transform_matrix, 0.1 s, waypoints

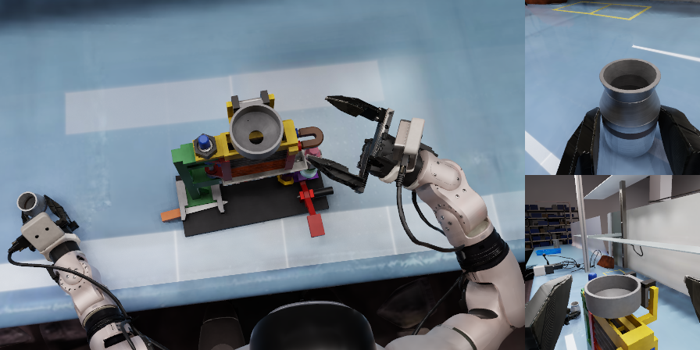R 316 -66 332, 42 87 26, 91 -42 -6, 82. L 328 430 27, 80 53 -27, 55 -83 0, 42. Camera 86 37 952, 28 -3 -96, -10 -100 0
right matrix: -0.058 0.905 0.421 0.316 -0.264 -0.421 0.868 -0.066 0.963 -0.061 0.264 0.332; gripper: 0.082
left matrix: 0.222 0.554 0.803 0.328 0.147 -0.833 0.534 0.430 0.964 0.000 -0.266 0.027; gripper: 0.042

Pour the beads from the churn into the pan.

right matrix: -0.059 0.905 0.421 0.316 -0.265 -0.421 0.867 -0.067 0.962 -0.060 0.265 0.332; gripper: 0.083
left matrix: 0.217 0.547 0.809 0.328 0.141 -0.837 0.528 0.429 0.966 0.000 -0.259 0.027; gripper: 0.057
